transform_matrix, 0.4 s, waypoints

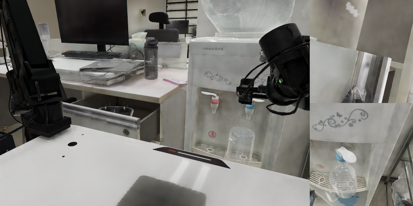R 249 -164 72, 87 9 -48, 11 -99 1, 88. L 206 561 -49, 77 39 -50, 46 20 86, 0. Camera -304 -110 230, 86 40 -33, 42 -91 0
right matrix: 0.476 0.106 0.873 0.249 0.056 -0.994 0.090 -0.164 0.878 0.006 -0.479 0.072; gripper: 0.088
left matrix: -0.440 0.464 0.769 0.206 0.898 0.197 0.394 0.561 0.031 0.864 -0.503 -0.049; gripper: 0.000

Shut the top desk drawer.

right matrix: 0.476 0.106 0.873 0.249 0.056 -0.994 0.090 -0.164 0.877 0.006 -0.480 0.072
left matrix: -0.250 0.438 0.864 0.266 0.968 0.118 0.220 0.544 -0.005 0.891 -0.453 -0.053
